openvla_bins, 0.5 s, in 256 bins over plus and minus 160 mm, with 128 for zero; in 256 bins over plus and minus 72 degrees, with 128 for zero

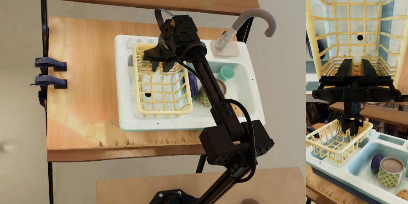R 16 -89 753, -24 40 88, -97 -1 -26, 18. Camera 757, 25 -38 -89

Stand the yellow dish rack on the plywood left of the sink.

129 127 128 128 128 128 0
